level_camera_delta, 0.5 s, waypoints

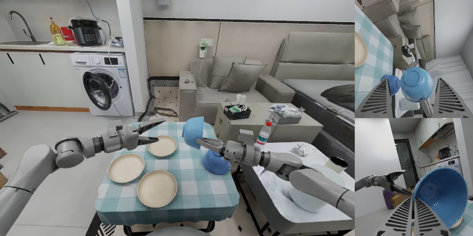R 104 426 475, -92 0 39, 38 24 89, 1. L -73 407 519, 80 18 57, 28 -95 -10, 119. Base. Camera 713, 1 55 84, 100 -2 0

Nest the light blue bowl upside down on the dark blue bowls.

R490490483482510529499 L542506492501506499501 B500500500
